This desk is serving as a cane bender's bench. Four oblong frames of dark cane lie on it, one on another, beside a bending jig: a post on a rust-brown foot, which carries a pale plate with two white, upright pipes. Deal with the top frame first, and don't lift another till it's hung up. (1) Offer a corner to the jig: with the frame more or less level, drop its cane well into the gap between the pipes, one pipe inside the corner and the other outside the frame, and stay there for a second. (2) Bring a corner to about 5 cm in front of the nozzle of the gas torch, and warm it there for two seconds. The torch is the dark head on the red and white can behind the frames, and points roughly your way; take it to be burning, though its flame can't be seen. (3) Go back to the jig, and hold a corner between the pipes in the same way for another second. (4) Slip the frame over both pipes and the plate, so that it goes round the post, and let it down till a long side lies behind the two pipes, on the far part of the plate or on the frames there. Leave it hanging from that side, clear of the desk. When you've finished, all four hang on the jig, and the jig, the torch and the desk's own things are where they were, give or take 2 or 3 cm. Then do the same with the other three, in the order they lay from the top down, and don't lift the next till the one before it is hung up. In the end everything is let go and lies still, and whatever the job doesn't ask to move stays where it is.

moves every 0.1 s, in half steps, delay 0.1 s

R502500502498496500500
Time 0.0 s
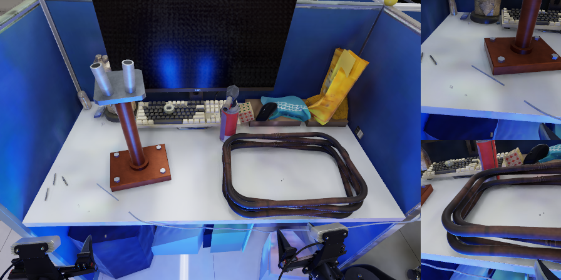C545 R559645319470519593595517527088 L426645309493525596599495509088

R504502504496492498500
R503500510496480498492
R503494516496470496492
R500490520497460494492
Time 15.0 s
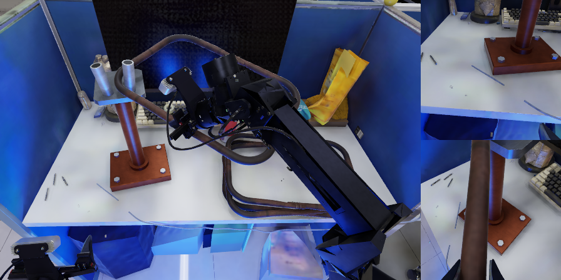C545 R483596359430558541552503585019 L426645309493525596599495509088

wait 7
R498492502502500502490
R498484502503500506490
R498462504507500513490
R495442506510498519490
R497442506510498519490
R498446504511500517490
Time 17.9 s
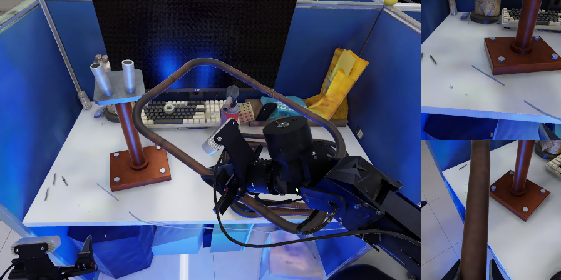C545 R504599322425553540550505586019 L426645309493525596599495509088

R528560458491502489490
R529560462491504489490
R531560467489504489490
R529556472489504491490
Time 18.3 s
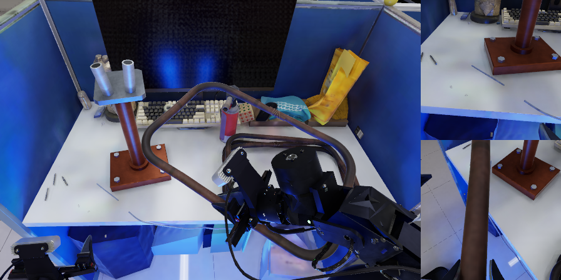C545 R510609313428558538550506586019 L426645309493525596599495509088

R520546480491504493490
R517540489491504493490
R516536497491504493490
R514534497490502495490
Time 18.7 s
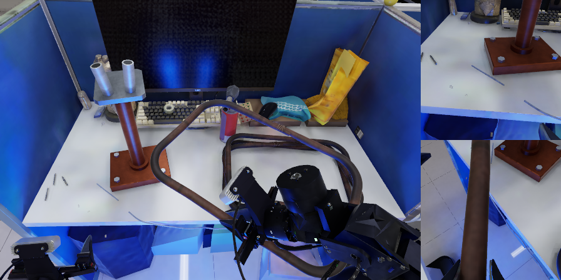C545 R514616309430562536551508586019 L426645309493525596599495509088

R512530497492500495490
R508526497492500495490
R508522497494500495490
R508524497494500495490
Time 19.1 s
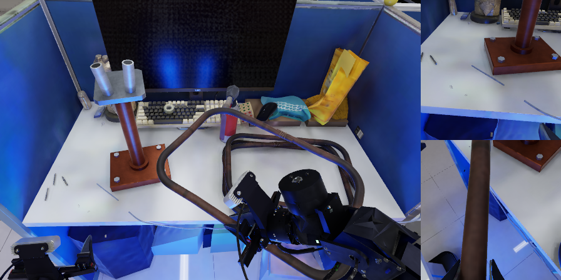C545 R516620308431564534551511585019 L426645309493525596599495509088

R508524497494500495490
R506522499492500495490
R504516500494500495490
R502514500
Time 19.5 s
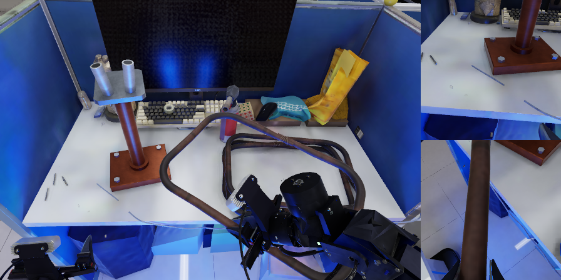C545 R517622308431565533552512585019 L426645309493525596599495509088

R502512498
R502512498
R500512500
R500512500
R500508500
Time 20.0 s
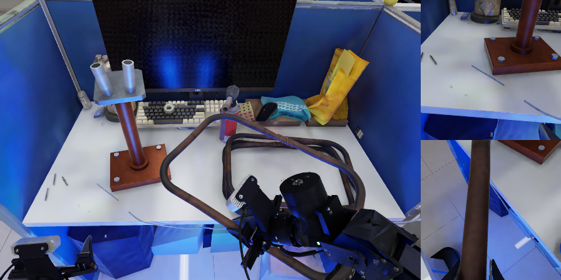C545 R517623308432566532551512585019 L426645309493525596599495509088

R502504500
hold
hold
hold
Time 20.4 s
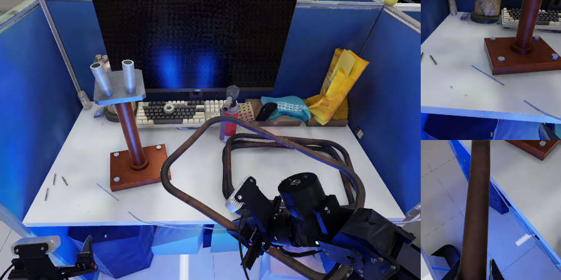C545 R518624307433567532552512585019 L426645309493525596599495509088

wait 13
R494492499502500502490
R490482497504500502490
R477458508510502505490
R468440517513502507490
R460424541513504509490
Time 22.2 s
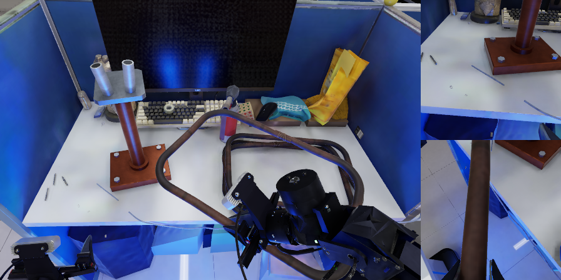C545 R515619308431564534551509586019 L426645309493525596599495509088

R455416558513504513490
R454416570513504513490
R455418574511502513490
R453420578511500515490
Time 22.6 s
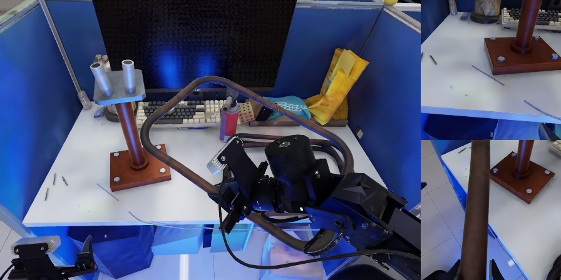C545 R505601321428556541552506585019 L426645309493525596599495509088

R451422578511498515490
R456438568511498511490
R463452559509498509490
R465460555507498507490
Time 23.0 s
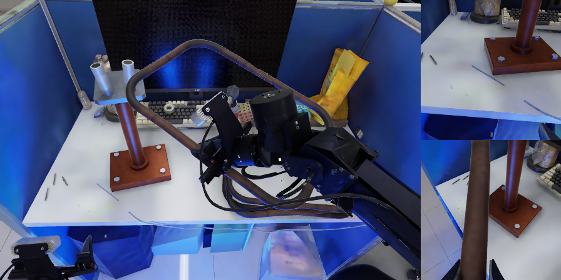C545 R496590336424548544552505585019 L426645309493525596599495509088

R477474534506498505490
R477480536504496504490
R469478549504496504490
R465478557506498505490
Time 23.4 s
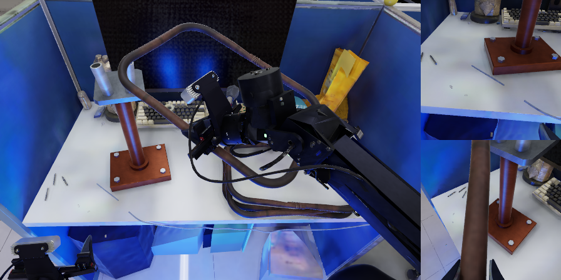C545 R491585346423545545552504585019 L426645309493525596599495509088

R465486555
R463486557
R472490542
R482504526498496498490
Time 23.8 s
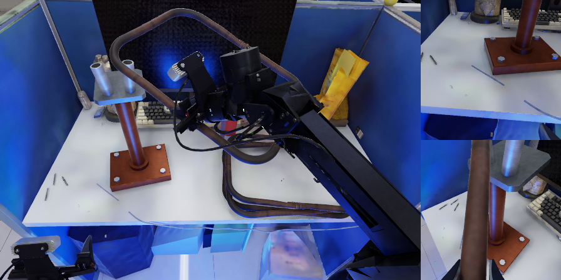C545 R485584356423544546552503585019 L426645309493525596599495509088

R486508521498496496490
R491522509497498492490
R498538498491500487490
R505542492491502485490
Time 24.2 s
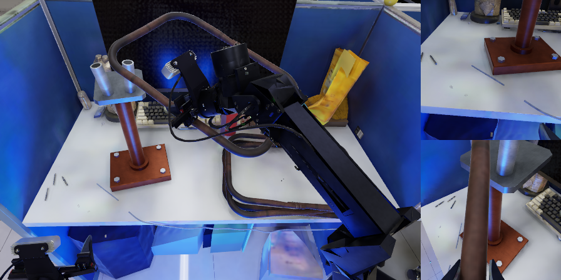C545 R483588360425550543552503585019 L426645309493525596599495509088

R505542492491502485490
R503534494493500489490
R501526494495500491490
R500514496
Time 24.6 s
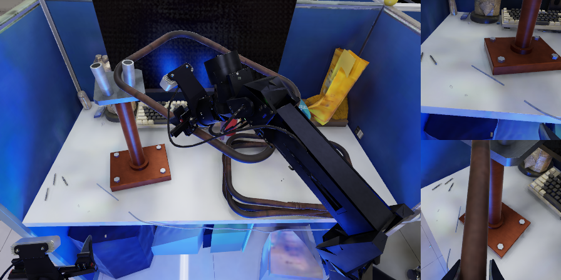C545 R483595359429557541553504585019 L426645309493525596599495509088

R500504498
hold
hold
hold
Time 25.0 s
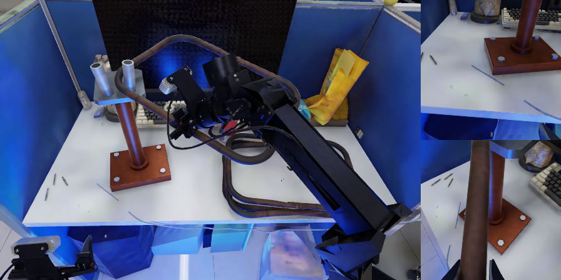C545 R483596359430559541553504585019 L426645309493525596599495509088

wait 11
R500490500502500504490
R498482502503500506490
R498460504509498513490
R496442504510498519490
R494438501512496519490
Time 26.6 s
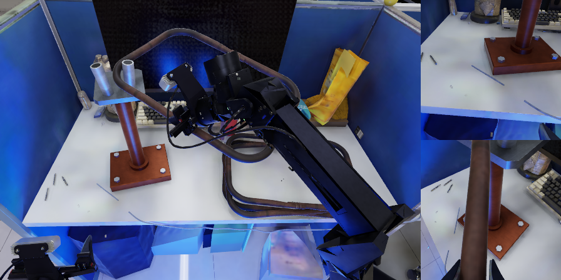C545 R483592360428554543552502585019 L426645309493525596599495509088

R492444501511494517490
R489464489509488511490
R484482480508480505490
R477502468508470497490
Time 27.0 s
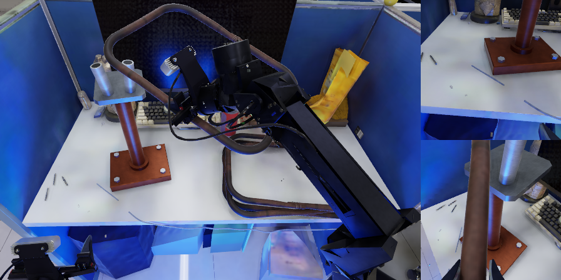C545 R481583359421544543547500588019 L426645309493525596599495509088

R472510459511464493490
R466526457511460489490
R462538458513460487490
R463544463515462485490
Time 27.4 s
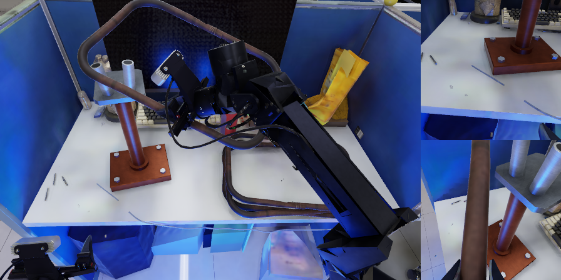C545 R476585352415545529527489596019 L426645309493525596599495509088

R463544469515464485490
R460554474517466485490
R456560476521466486490
R451562484523468486490
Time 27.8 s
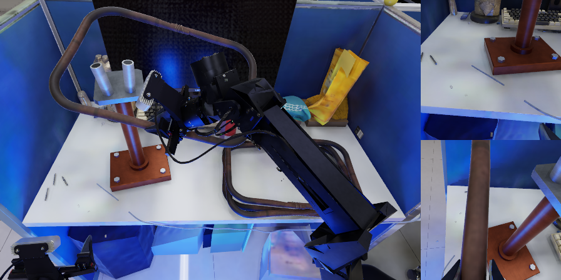C545 R470594348416550518506475597019 L426645309493525596599495509088

R447564489525470486490
R464546495517480491490
R468542501519486492490
R461546509523486492490
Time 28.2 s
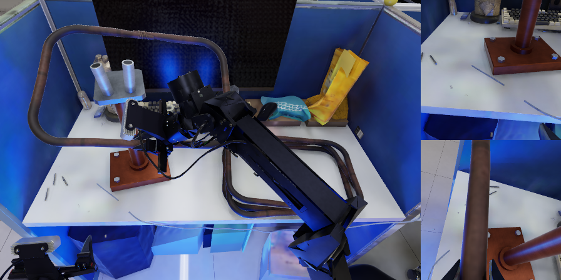C545 R462603346417555513490462592019 L426645309493525596599495509088

R461554511521488492490
R463562513519488492490
R462558521520492496490
R463556527520492496490
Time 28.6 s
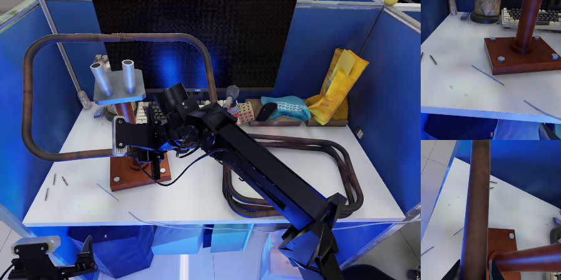C545 R455614349419557516482450584019 L426645309493525596599495509088

R467558535516494497490
R472556544516496501490
R476546546516498503490
R482548549514500505490
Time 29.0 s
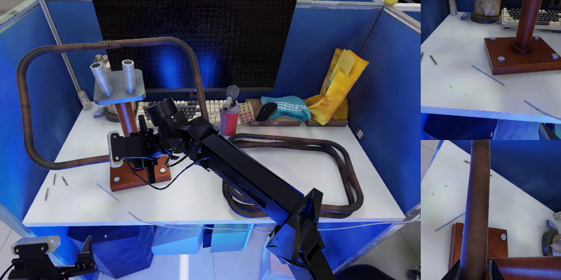C545 R450624355420557520479442579019 L426645309493525596599495509088

R486556547514500505490
R489542533510500505490
R489546529510498505490
R489554531513498507490
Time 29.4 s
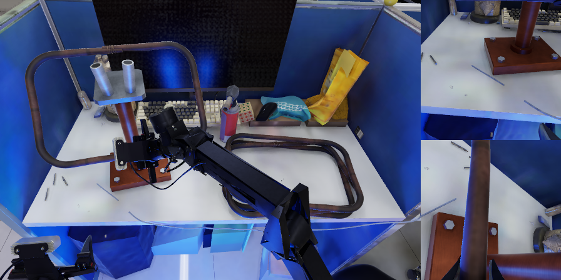C545 R448634364419553526481434573019 L426645309493525596599495509088

R487560531513496507490
R492544519508498505490
R495530516506498505490
R492524517508498505490
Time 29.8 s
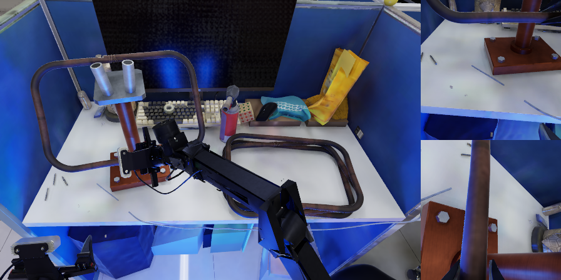C545 R447643369418549530481428567019 L426645309493525596599495509088

R492530517508498505490
R495534512
R495528510502498502490
R495518508
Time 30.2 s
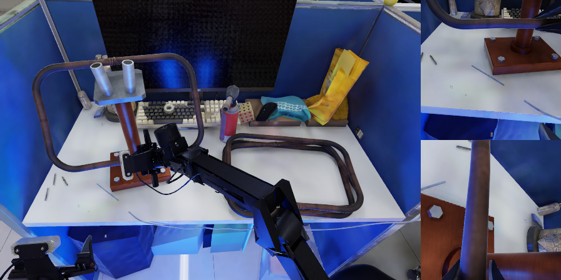C545 R446648372418547531482425564019 L426645309493525596599495509088

R495514508502498504490
R497516506
R497514506502498504490
R495518506
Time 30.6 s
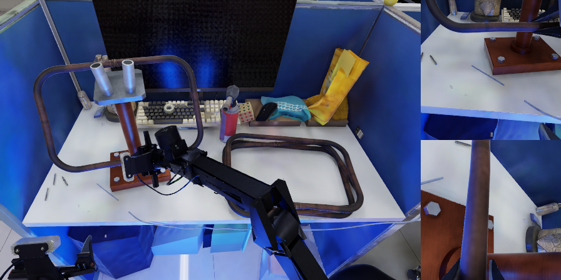C545 R446650373417545533482423562019 L426645309493525596599495509088

R496514502
R498510498
hold
hold
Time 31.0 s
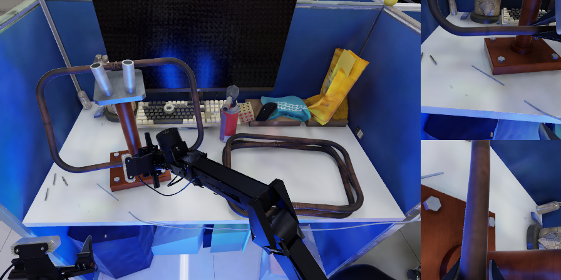C545 R446653374417545533482423561019 L426645309493525596599495509088

R498500498
hold
R496500496
R498500496
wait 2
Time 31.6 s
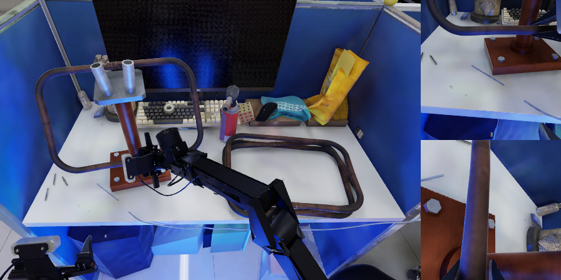C545 R446652374416545532483423561019 L426645309493525596599495509088

hold
hold
R499510506502500500490
R499518512
R499522516504500500490
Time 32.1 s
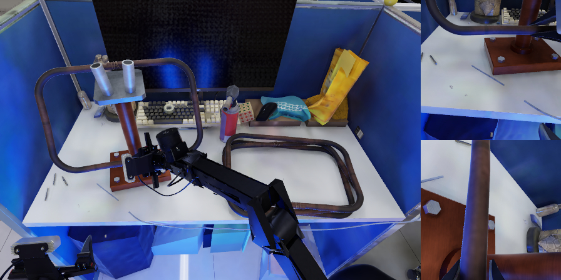C545 R445654374416544532483423561019 L426645309493525596599495509088

R501518516506500501490
R499506514508500503490
R499506512506498503490
R499504510
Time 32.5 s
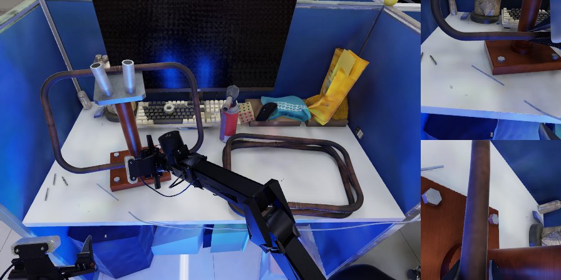C545 R446657377416543533484422560019 L426645309493525596599495509088

R498502504
hold
hold
hold
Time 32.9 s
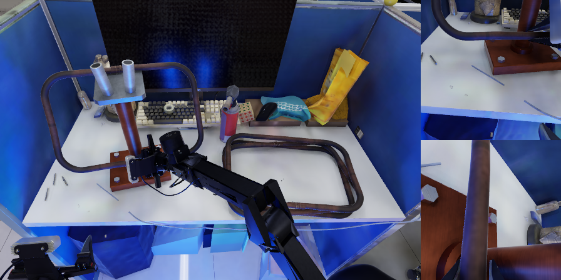C545 R446658378416542533484421559019 L426645309493525596599495509088

hold
hold
hold
R500502500502500498514
R500502500502500498510
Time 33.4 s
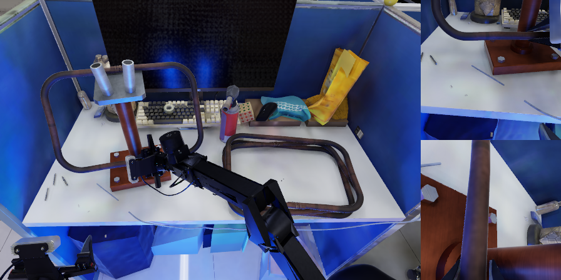C545 R446658378416542533484421559020 L426645309493525596599495509088

R500502500500500500507
R504510498
R504512500
R504512500
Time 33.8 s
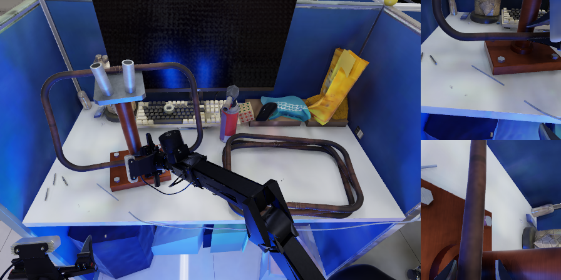C545 R445656378415540533484419557028 L426645309493525596599495509088

R511504491
R515496485
R532476475498502500507
R549462466496504500507
R534466479
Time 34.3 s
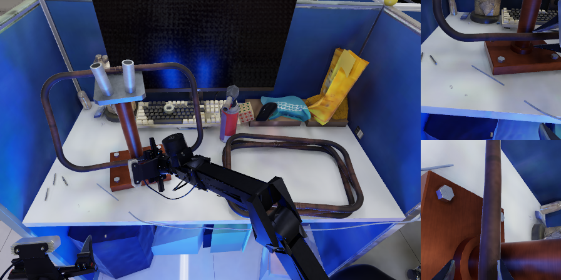C545 R450657373416544532482422560033 L426645309493525596599495509088

R541478488496504502500
R560496483488506499500
R570494482484506497500
R570488484486506499507
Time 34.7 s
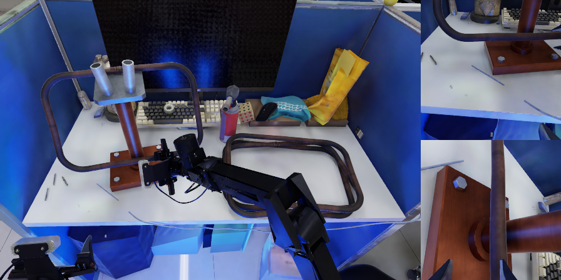C545 R460654370418547533483426565035 L426645309493525596599495509088

R570496480482504498507
R570504478480504498500
R572506480480504496500
R574504481480506496500
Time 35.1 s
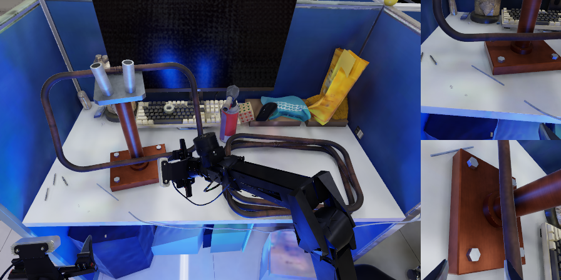C545 R476653366420552531485434574041 L426645309493525596599495509088

R572506480480506498500
R572508478480504498500
R572508478478504498500
R572508478478504498500
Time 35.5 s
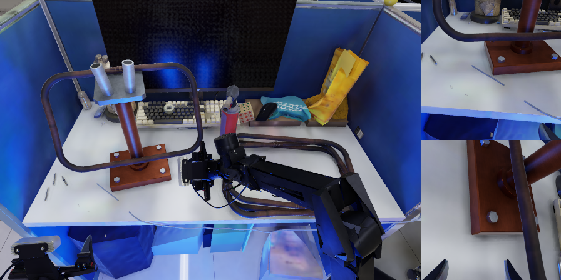C545 R489654364423557529488442581041 L426645309493525596599495509088

R572508478478504498500
R572508476478504498500
R570508476480502498500
R571508474480502498500
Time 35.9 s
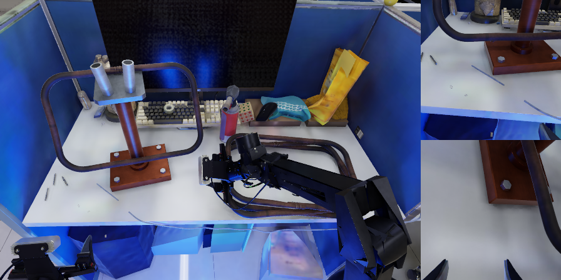C545 R503654362425561525491453588041 L426645309493525596599495509088

R573510474480502498500
R571508474480502498500
R571508474478502500500
R571508472478502500500
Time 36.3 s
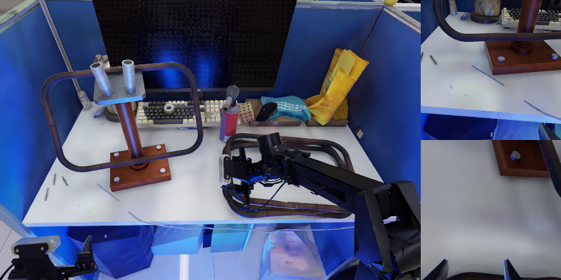C545 R519655359427565520495465594041 L426645309493525596599495509088

R571510470478502500500
R569508470478502500500
R569508470478502502500
R569506472480502502500
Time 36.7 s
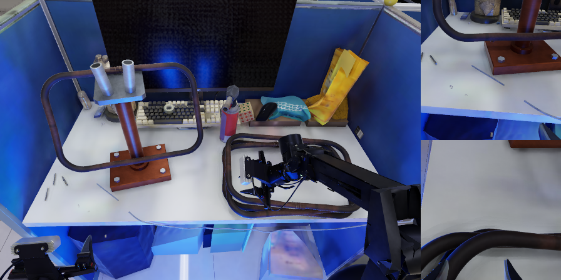C545 R534657355429568515499478598041 L426645309493525596599495509088

R567504474480500502500
R567504474478500504500
R567508472478502504500
R567508470478502504500
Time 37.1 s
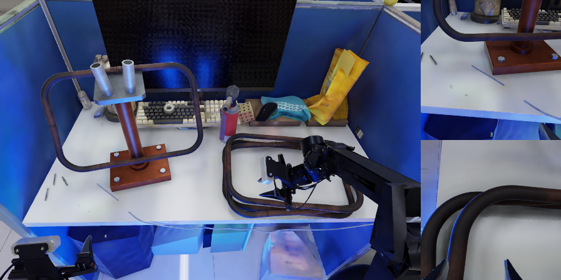C545 R549657352429570510503489599041 L426645309493525596599495509088

R567506472478502504500
R561506473477502506500
R536504477484500505500
R526504480486500505500
